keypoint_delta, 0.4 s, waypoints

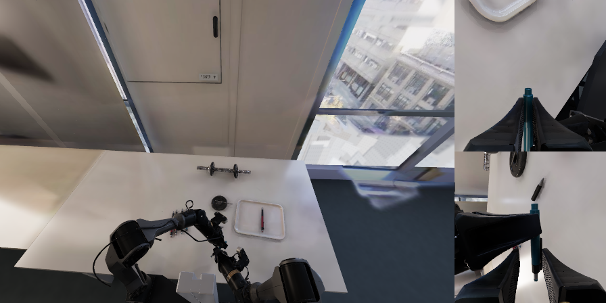R -33 866 234, -48 48 73, 35 87 -34, 26. L -15 870 269, 47 86 -19, 60 -47 -65, 9. Camera 952, 1 71 71, 100 -1 0

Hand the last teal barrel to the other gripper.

R523480502487517481497505492 L493497507477517509490505502
